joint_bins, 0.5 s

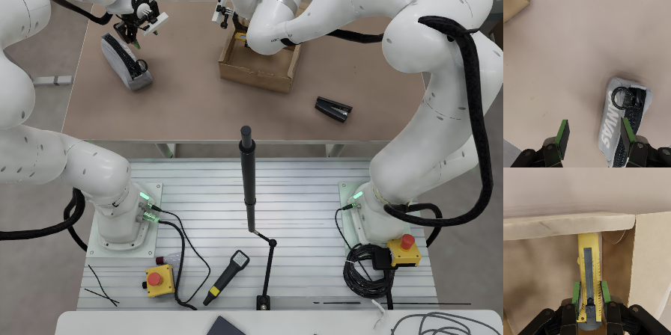R joints 19 16 25 -114 -34 134 -7, 508 -18 82, 32 -9 -94, 91 -25 33, 24. L joints -20 -19 8 -137 3 120 120, 437 320 157, 0 0 -100, -76 65 0, 69. Camera -297 -8 945, 37 1 -93, 0 -100 -1

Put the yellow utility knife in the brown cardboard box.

133 144 120 126 111 143 143 0 134 131 145 125 133 135 166 231
